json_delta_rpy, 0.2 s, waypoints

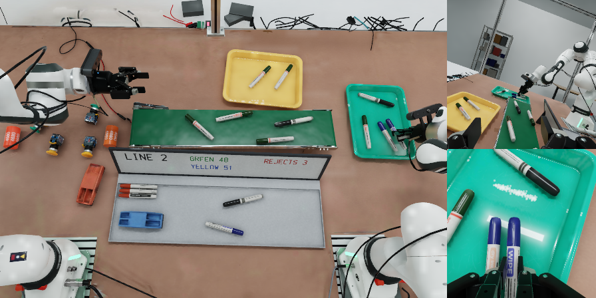R 462 -729 34, 41 14 -90, 34 -94 0, 17. L 547 229 256, 0 -100 0, -94 0 35, 76. Camera 7 3 1092, 34 -3 -94, -1 -100 3

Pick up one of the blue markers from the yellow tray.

{"right": {"position": {"x": 6.1, "y": -2.1, "z": -11.9}, "rotation": {"roll": 0.5, "pitch": -0.6, "yaw": -0.2}, "grip": 0.00}, "left": {"position": {"x": -0.2, "y": -0.1, "z": 0.0}}}
